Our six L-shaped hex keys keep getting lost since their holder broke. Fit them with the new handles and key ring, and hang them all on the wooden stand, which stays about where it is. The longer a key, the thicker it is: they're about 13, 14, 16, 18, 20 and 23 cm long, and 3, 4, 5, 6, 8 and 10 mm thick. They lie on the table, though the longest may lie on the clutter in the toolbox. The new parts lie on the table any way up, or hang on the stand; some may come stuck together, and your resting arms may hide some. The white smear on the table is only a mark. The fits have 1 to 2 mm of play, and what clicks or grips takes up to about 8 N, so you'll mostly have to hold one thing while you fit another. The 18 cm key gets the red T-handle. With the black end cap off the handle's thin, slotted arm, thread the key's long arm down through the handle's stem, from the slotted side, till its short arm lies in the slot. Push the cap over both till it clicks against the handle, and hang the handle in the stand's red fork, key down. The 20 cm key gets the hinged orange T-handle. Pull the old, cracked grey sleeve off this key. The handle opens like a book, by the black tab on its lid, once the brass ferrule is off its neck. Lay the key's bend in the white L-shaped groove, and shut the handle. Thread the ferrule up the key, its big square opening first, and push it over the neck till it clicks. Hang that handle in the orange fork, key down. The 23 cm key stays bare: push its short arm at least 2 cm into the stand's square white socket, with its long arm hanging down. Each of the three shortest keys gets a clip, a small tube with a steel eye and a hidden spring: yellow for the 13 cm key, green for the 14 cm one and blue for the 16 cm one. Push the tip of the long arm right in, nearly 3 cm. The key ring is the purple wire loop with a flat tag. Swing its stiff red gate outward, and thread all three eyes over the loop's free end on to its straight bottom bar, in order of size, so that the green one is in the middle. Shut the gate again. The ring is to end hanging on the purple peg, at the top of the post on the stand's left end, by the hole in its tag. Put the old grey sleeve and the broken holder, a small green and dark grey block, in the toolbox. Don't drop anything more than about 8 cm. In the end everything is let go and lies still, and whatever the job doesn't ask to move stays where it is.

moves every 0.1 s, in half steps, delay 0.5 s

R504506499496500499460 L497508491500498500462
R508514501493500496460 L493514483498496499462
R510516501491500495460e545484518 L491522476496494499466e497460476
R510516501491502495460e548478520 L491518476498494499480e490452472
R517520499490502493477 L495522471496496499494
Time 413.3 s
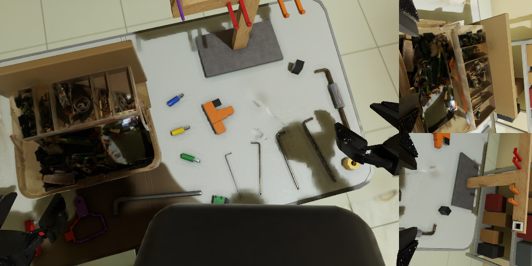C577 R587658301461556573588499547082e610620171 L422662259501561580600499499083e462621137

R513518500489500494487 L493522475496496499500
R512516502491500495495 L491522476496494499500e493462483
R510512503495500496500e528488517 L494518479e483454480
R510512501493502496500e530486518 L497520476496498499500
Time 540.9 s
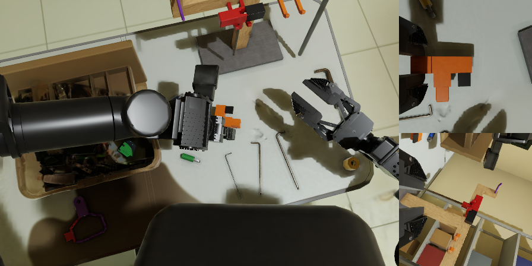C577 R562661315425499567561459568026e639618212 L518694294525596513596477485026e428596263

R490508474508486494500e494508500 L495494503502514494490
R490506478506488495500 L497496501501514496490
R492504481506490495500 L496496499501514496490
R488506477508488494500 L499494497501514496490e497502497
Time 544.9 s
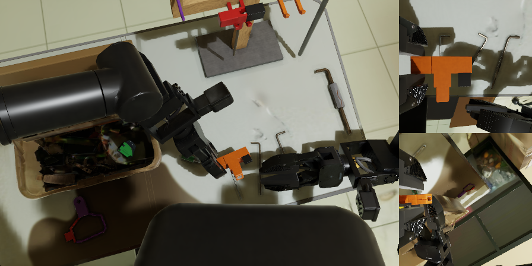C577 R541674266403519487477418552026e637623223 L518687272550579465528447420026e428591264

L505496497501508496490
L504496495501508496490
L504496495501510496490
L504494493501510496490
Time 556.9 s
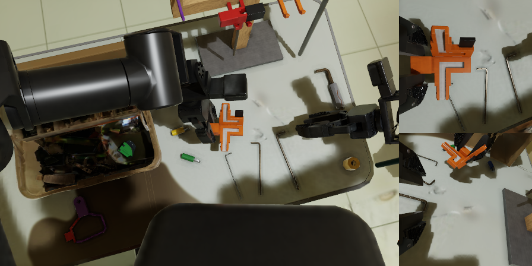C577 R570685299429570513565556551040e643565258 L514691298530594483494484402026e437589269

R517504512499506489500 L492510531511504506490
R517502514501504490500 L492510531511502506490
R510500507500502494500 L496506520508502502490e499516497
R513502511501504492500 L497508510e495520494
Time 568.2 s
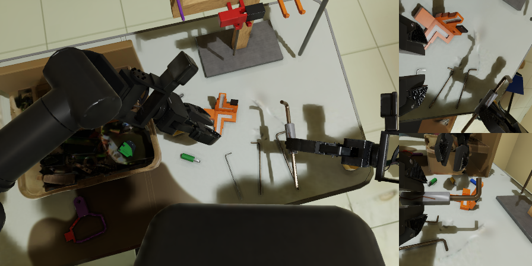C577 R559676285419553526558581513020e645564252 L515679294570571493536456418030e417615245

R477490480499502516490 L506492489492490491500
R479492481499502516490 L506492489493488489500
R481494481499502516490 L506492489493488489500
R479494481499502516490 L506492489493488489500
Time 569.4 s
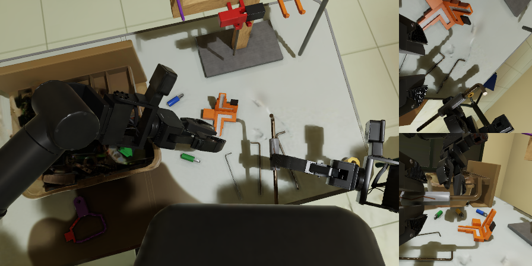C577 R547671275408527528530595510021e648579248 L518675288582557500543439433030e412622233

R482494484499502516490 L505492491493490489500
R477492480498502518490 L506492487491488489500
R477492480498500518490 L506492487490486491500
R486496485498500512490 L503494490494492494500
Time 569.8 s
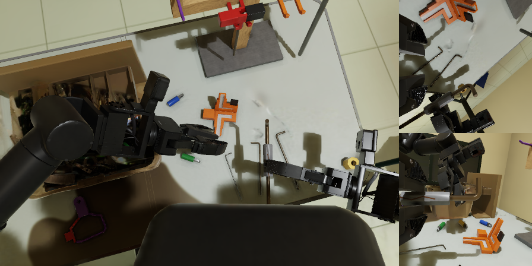C577 R542669271406516529520598509021e648586246 L519673286585552504544433440030e411624227

R486496485500502513490 L503494490494492492500
R481492481499502516490 L504490493493488489500
R477492480498502518490 L506494487491488489500
R479494481498500518490 L506492487490488491500
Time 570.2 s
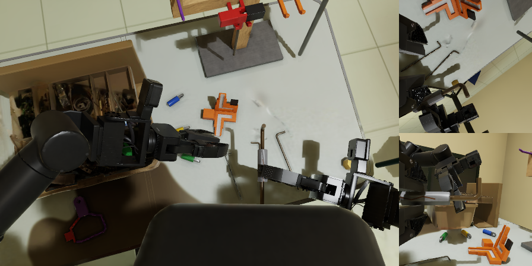C577 R538668268405505530508599508021e648593243 L520672284588546508543427447030e410625222

R486496485500500513490 L503494490494490494500
R486496485500502513490 L503494490494490492500
R482492484499502516490 L503494490492488491500
R479494479499502516490 L504494487492488491500
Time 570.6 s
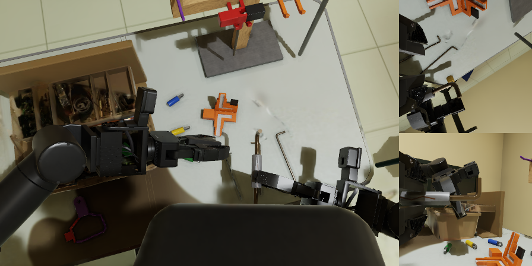C577 R535667265405496531498600508021e647600240 L520670282590541512542422454030e409626217

R483494482500502515490 L506492489492490491500
R484494484500500513490 L505494491492492491500
R492498491499500508490 L503492490493488489500
L504492487491486489500
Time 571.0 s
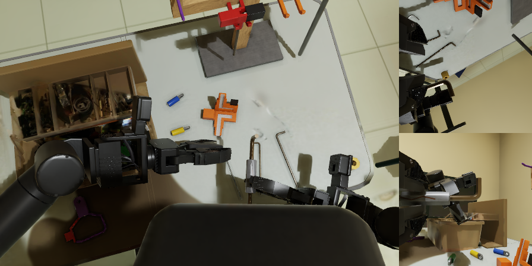C577 R531665262406486532487599507021e645607236 L521669280591537517541418461030e408626212

L505492483489486488500
L504494487490488491500
L504494489492488491500
L503494490492490491500e505506470
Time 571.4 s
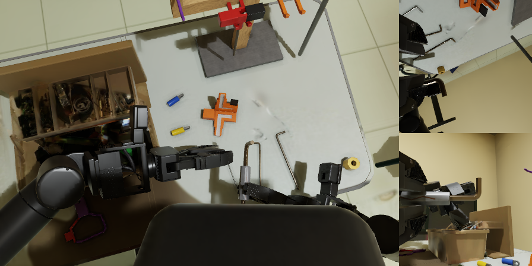C577 R528664259408477533478597507021e643613233 L522667278592532522538413468030e407626207

L504496489492490491500e505506472
L504494493494490492500
L505494491494492494500
L503496490494492494500
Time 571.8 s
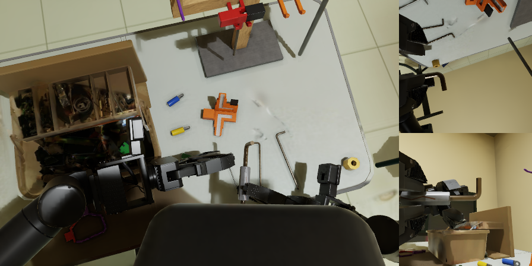C577 R528664258409476533477597507021e643614233 L523666275592527529534409476030e406626201

L501498496497496497500
L502496494497496495500
L501494496495492494500
L502496492494492494500
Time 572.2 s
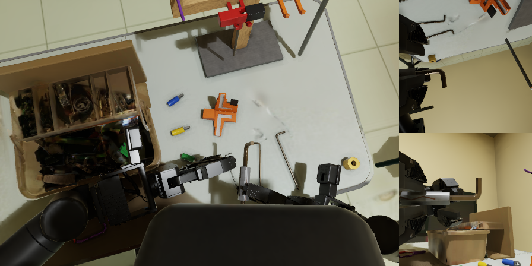C577 R528664258409476533477597507021e643614233 L524664274591523534531406482030e407627196

L502496492494492494500
L502494492494492492500
L505494491494492492500
L502496492494492494500
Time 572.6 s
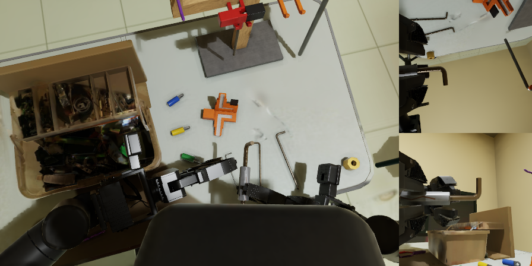C577 R528664258409476533477597507021e643614233 L524664272591521537528405486030e407626193

L501498496495496496500
hold
hold
hold
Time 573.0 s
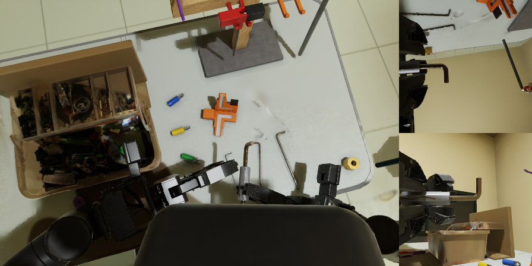C577 R528664258409476533477597507021e643614233 L524662271589518541524403491030e407626190

L505504504
L511504506
L513502506
L513502506
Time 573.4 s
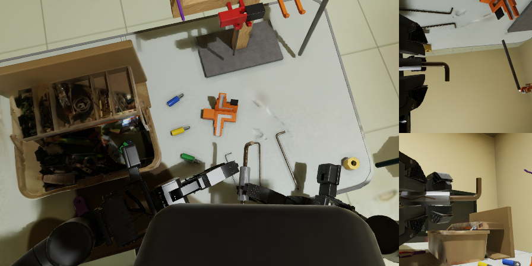C577 R528664258409476533477597507021e643614233 L525662270589517543522403494030e407626189

L511502506
L511502504
L509504505
L508502502497502501500
L508502502
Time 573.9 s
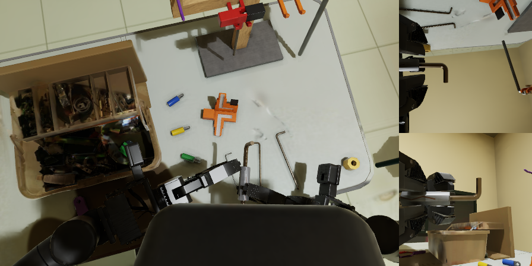C577 R528664258409476533477597507021e643614233 L526663271589518543522403494030e408628189

L509498505
L511500504
L511502504
L510502503
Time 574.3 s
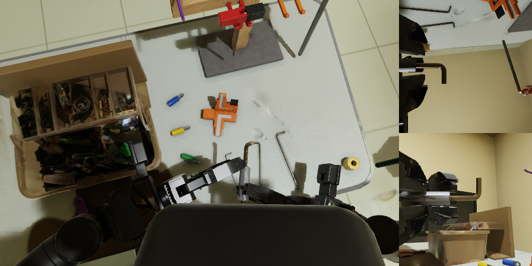C577 R528664258409476533477597507021e643614233 L528663272589518543522403494030e410629190

L510502503
L511502504
L508500502
L504500501501500498470
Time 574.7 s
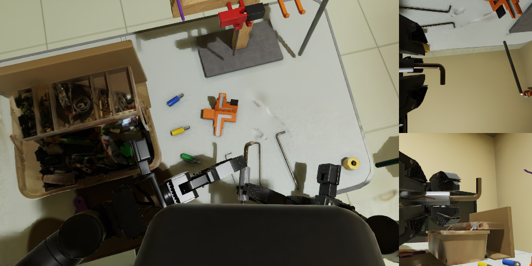C577 R528664258409476533477597507021e643614233 L529663273589519542523403495030e411631191

L502500501500500500470
L503500499500500500479
L503500499500500500492
L501500498500500500492
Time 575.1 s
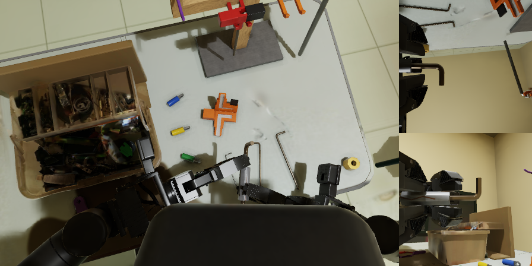C577 R528664258409476533477597507021e643614233 L531664274589519542523403495030e412632192

L501500498500500500492
hold
hold
hold
